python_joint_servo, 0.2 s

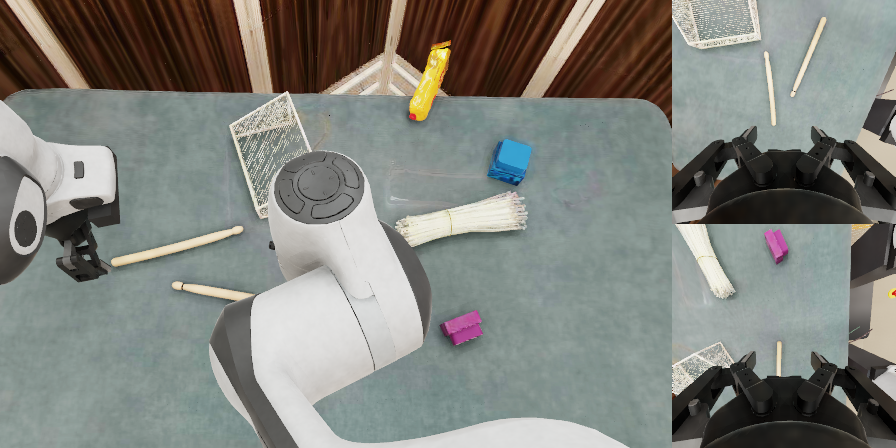R joints 9 -7 24 -142 5 137 80, 390 4 195, 1 1 -100, -100 9 -1, 85. L joints 5 -9 5 -145 -1 137 39, 444 319 198, 1 -2 -100, -96 -27 -1, 85. Camera 221 -18 852, 38 1 -92, 6 -100 2
right.servo_j([0.160, -0.117, 0.417, -2.484, 0.080, 2.387, 1.391])
right.gripper.move(0.085)
left.servo_j([0.081, -0.154, 0.079, -2.532, -0.011, 2.388, 0.681])
left.gripper.move(0.085)

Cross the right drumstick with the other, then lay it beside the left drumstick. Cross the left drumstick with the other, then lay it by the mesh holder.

right.servo_j([0.169, 0.039, 0.444, -2.419, -0.025, 2.456, 1.523])
left.servo_j([0.091, -0.029, 0.083, -2.495, 0.002, 2.467, 0.634])
